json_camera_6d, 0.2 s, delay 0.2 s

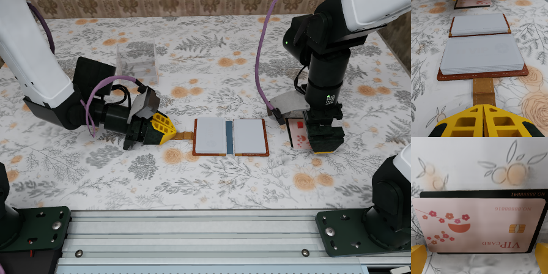R 230 -17 576, 16 63 76, 3 -77 63, 93. L -75 -10 584, 94 25 25, -5 80 -60, 0. Camera 457, -2 -63 -77
{"right": {"position": [0.230, -0.017, 0.576], "rotation": [-0.987, 0.078, 0.137, 0.026, -0.774, 0.632], "gripper": 0.093}, "left": {"position": [-0.075, -0.010, 0.584], "rotation": [0.346, -0.546, -0.763, -0.051, 0.801, -0.596], "gripper": 0.000}}

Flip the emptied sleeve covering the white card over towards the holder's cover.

{"right": {"position": [0.219, -0.033, 0.553], "rotation": [-0.964, -0.077, 0.253, 0.219, -0.769, 0.601], "gripper": 0.088}, "left": {"position": [-0.081, 0.001, 0.587], "rotation": [0.386, -0.580, -0.718, -0.035, 0.768, -0.639], "gripper": 0.000}}
